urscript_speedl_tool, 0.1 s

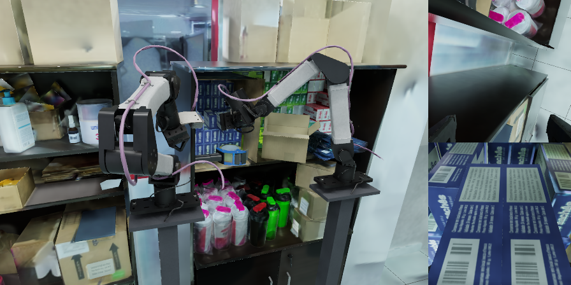R 68 284 1091, -28 34 90, 95 -4 32, 68. L -121 280 823, 8 84 54, 46 45 -77, 61. Camera 460, 0 33 95, 100 -1 0

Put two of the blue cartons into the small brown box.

speedl(in_tool([-0.020, 0.028, -0.135, 0.44, -0.18, -0.22]), a=5) # right
rq_move(80) # right
speedl(in_tool([0.000, 0.000, 0.000, 0.00, 0.00, 0.00]), a=5) # left
rq_move(83) # left
